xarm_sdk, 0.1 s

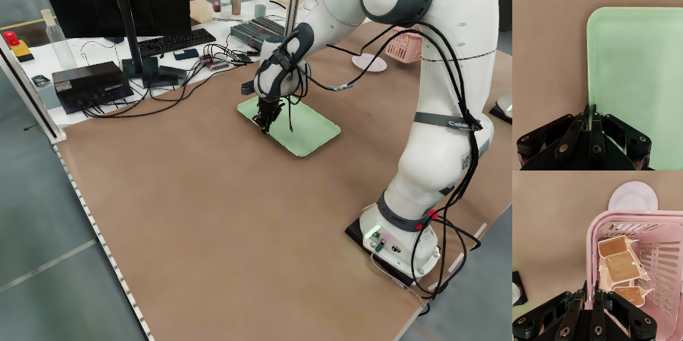R 465 -488 192, -7 -1 -100, 98 -20 -6, 18. L 543 526 24, -1 -1 -100, 5 -100 1, 10. Camera -61 1135 766, 47 -46 -76, -63 -77 8
right.set_servo_cartesian([465.3, -487.9, 191.6, -176.5, 1.5, 78.7])
right.set_gripper_position(172)
left.set_servo_cartesian([542.8, 526.1, 23.9, 179.6, 0.4, 3.0])
left.set_gripper_position(95)

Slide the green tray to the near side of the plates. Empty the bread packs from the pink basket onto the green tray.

right.set_servo_cartesian([459.7, -470.5, 217.5, -177.1, -0.6, 70.6])
right.set_gripper_position(0)
left.set_servo_cartesian([510.0, 491.0, 36.7, 179.7, 0.4, 3.2])
left.set_gripper_position(0)
